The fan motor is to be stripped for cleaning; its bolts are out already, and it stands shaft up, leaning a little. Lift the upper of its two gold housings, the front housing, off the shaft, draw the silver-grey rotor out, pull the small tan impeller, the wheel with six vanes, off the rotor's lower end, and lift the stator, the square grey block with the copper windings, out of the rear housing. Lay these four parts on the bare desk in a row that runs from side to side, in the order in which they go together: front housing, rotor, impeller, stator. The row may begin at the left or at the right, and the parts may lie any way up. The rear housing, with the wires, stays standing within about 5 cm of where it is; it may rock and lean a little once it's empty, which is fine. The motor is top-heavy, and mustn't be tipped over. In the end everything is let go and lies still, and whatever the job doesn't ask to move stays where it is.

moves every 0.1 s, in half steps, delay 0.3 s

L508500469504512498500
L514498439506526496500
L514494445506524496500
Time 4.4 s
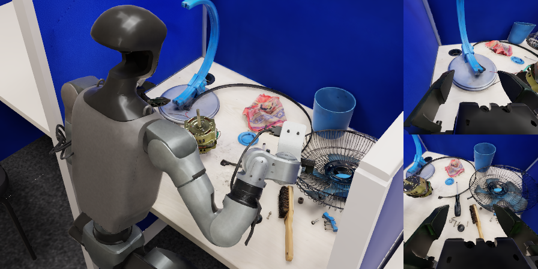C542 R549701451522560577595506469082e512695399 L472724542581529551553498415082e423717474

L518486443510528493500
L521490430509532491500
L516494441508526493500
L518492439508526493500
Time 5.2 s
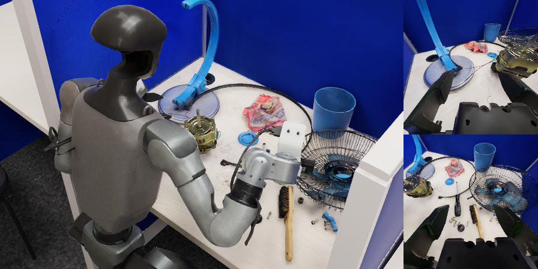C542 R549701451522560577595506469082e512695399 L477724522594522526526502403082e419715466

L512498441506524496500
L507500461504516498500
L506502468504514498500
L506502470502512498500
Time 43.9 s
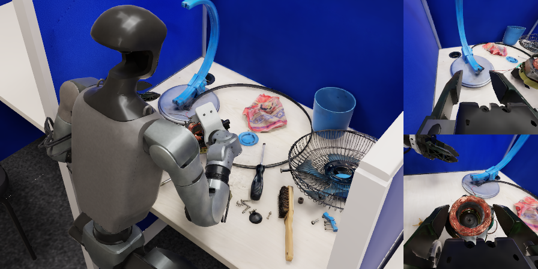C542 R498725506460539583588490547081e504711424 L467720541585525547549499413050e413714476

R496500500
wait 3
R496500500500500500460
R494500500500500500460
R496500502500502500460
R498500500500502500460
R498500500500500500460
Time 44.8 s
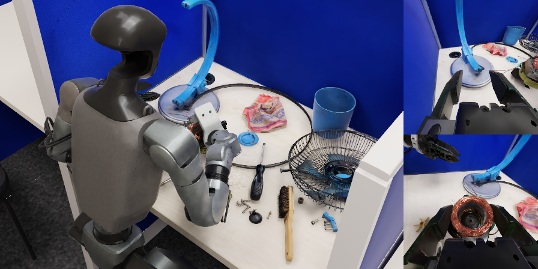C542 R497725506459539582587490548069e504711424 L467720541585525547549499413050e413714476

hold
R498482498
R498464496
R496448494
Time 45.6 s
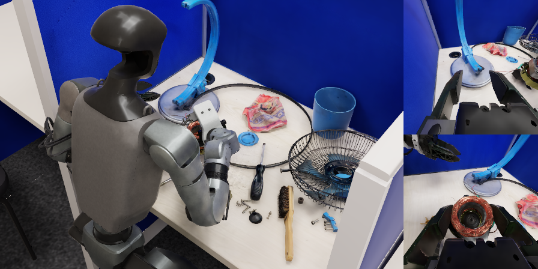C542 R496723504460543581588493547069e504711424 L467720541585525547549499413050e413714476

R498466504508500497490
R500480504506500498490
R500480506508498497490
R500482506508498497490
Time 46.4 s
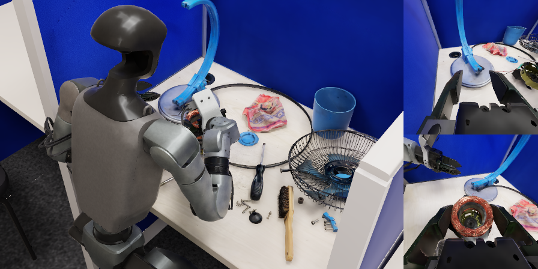C542 R496714504460541582588492547069e507710427 L467720541585525547549499413050e413714476

hold
hold
hold
hold
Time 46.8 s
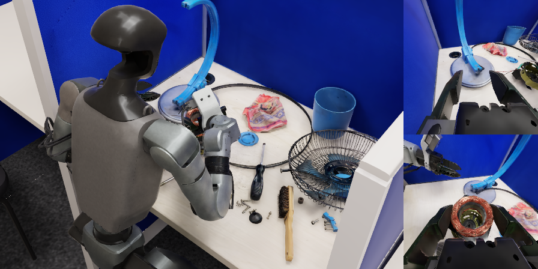C542 R496712504460539583587490547069e507710427 L467720541585525547549499413050e413714476

R470502500496494502490
R440504500492488503490
R418506500490484503490
R416512498488484503490
R416514498488484503490
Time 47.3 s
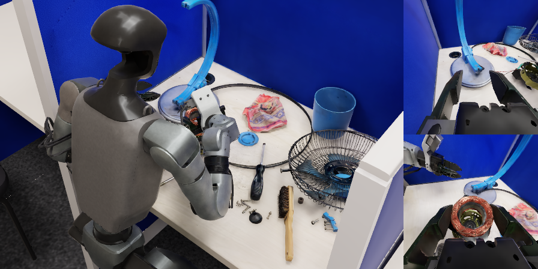C542 R492712505457540581586492550069e506710429 L467720541585525547549499413050e413714476

R418514498488482503490
R420526498490486501490
R426542497492492501490
R432550499492494501490
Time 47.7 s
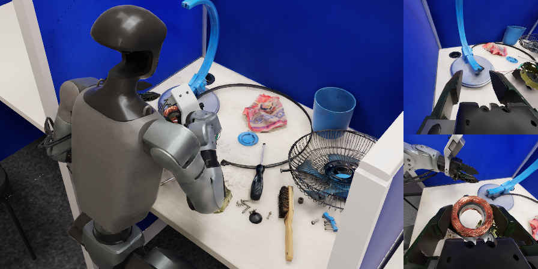C542 R477712505447543573580497559069e503711433 L467720541585525547549499413050e413714476

R436556499496494498490
R438556500
R442558498
R454538497
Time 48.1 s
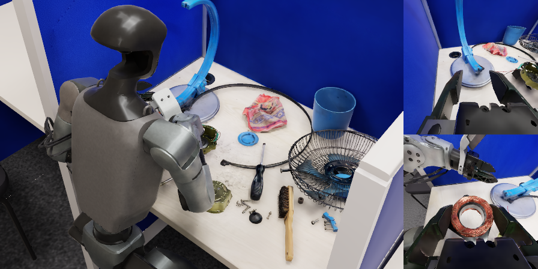C542 R466719505445545570578499562069e498712434 L467720541585525547549499413050e413714476

R468532498
R478532498
R482536497
R484530495
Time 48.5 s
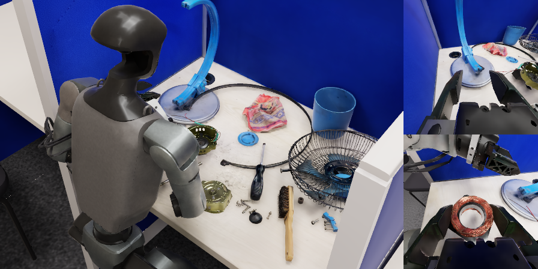C542 R459728505445547569578498563069e494714431 L467720541585525547549499413050e413714476

R484524495500496502490
R484518495
R484516495
R484514495
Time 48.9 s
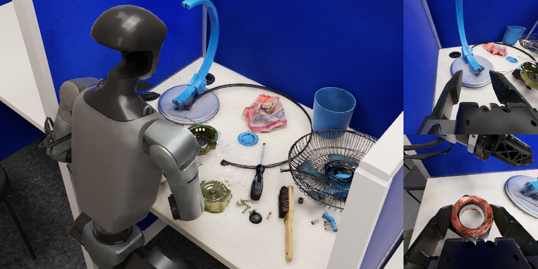C542 R459734505445547569578498563069e494714430 L467720541585525547549499413050e413714476

R483514493
R483514493
R481510493
R483506493
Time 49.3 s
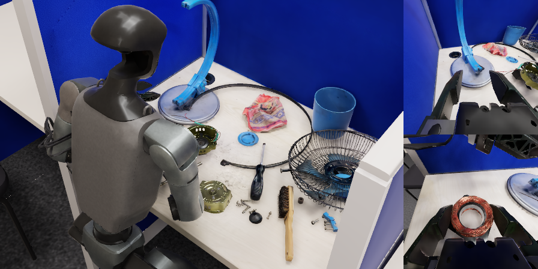C542 R459737505445547569578497563069e493714430 L467720541585525547549499413050e413714476

R485506491
R485506491
R485506491
R485506491
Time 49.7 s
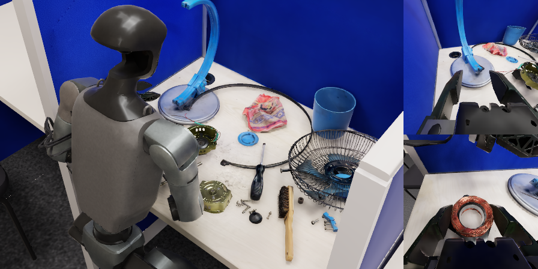C542 R458737506445546570577497563069e493714429 L467720541585525547549499413050e413714476

R487506493
R492504495
R496504496
R498504496
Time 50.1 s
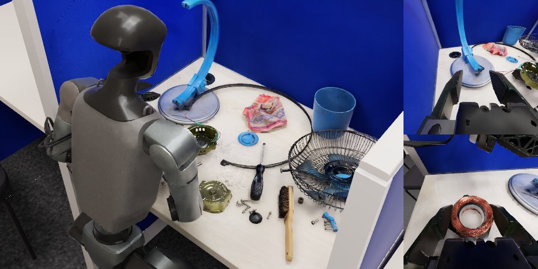C542 R457737505444546570577497563069e493714429 L467720541585525547549499413050e413714476

R500504496
R500504498
R502504498
R500504498
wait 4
R500502498498500500514
R502502498498500500514
R502502500500500500511
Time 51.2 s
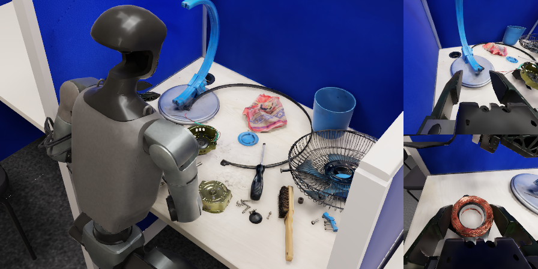C542 R457737505444545569577498564069e492714429 L467720541585525547549499413050e413714476

R504498504
R504498504
R504500502
R504500502
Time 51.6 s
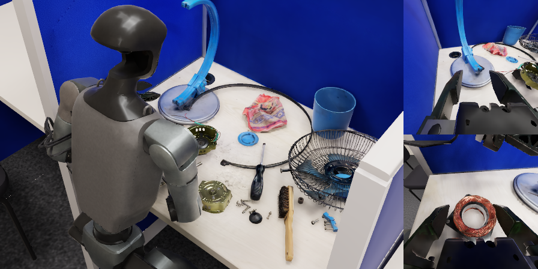C542 R456737505443546568576499565081e492714429 L467720541585525547549499413050e413714476

R515464487
R524428474
R539412463500502502500
R551418460502506504500
R563442459502508504500
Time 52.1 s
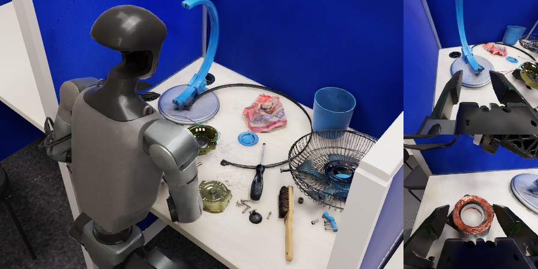C542 R458732503443546568576498564081e494714428 L467720541585525547549499413050e413714476

R564458463504508506500
R558470468504508506500
R537478481504504504500
R529480486504504504500
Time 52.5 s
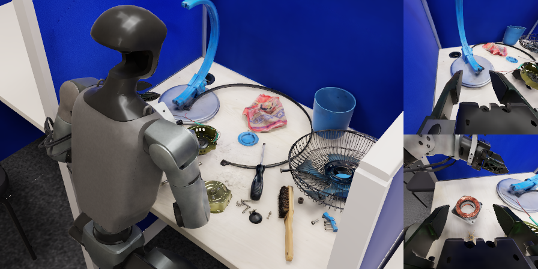C542 R468722496445545571579500561081e497713423 L467720541585525547549499413050e413714476

R529484486
R529486486504504502500
R525488488
R519490489
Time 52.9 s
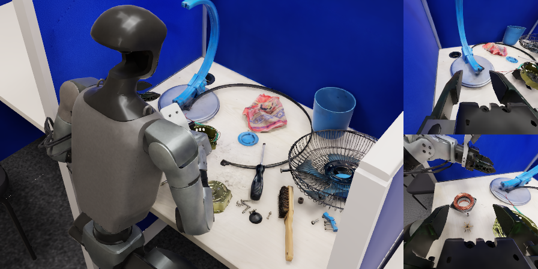C542 R474718492447542574581501559081e499712418 L467720541585525547549499413050e413714476

R517492491502502502500
R514494493
R514494493
R514494493
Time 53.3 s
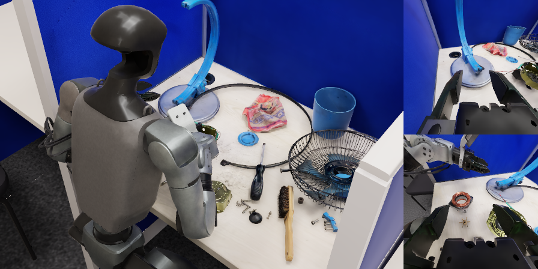C542 R478717490448540575582500557081e499711415 L467720541585525547549499413050e413714476

R513494491500502502500
R510496493
R504498496
hold
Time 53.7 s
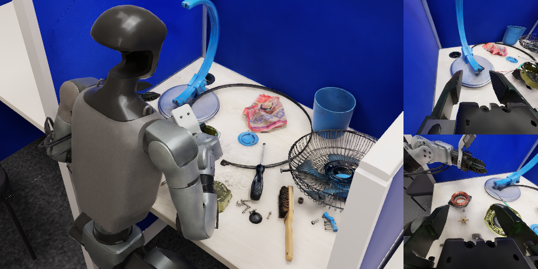C542 R480716490448539576583501556081e499711414 L467720541585525547549499413050e413714476

hold
hold
hold
hold
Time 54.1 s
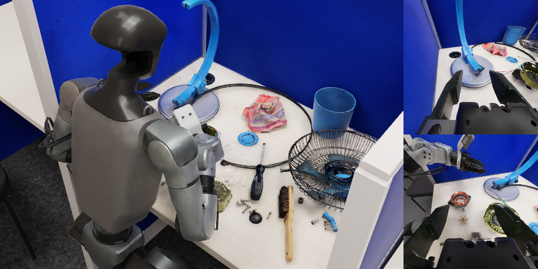C542 R481715489448539576583501556081e499711413 L467720541585525547549499413050e413714476

hold
hold
hold
hold
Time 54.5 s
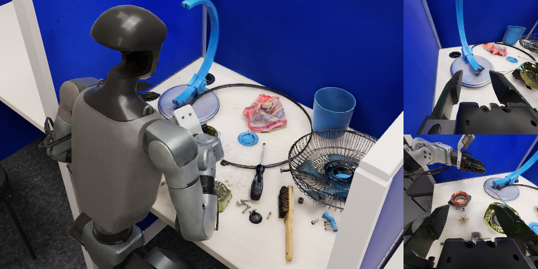C542 R481715489448539576583501556081e499711413 L467720541585525547549499413050e413714476

hold
hold
hold
hold
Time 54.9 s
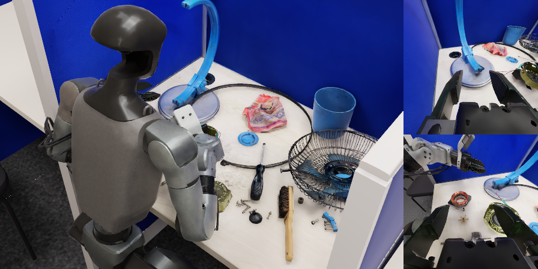C542 R481715489448539576583501556081e499711413 L467720541585525547549499413050e413714476

done
